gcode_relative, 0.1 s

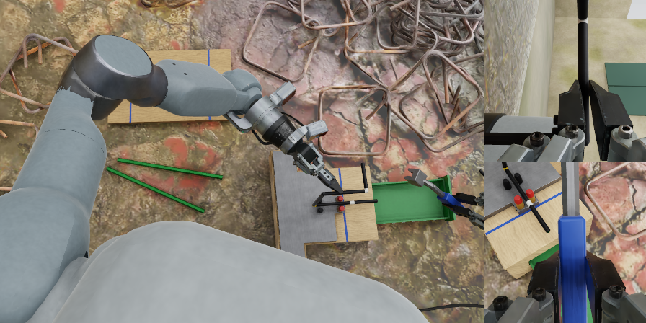R 322 -346 267, 11 66 -74, 99 -16 0, 16. L 280 -133 245, -46 -89 0, 0 -1 100, 8. Camera 108 20 1174, 18 6 -98, 31 -95 0

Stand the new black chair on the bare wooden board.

T1 G91 G1 X0.0 Y0.0 Z0.0 A0.0 B0.0 C0.0 S0.0
T2 G91 G1 X1.5 Y0.6 Z-4.3 A0.0 B0.0 C0.0 S0.0
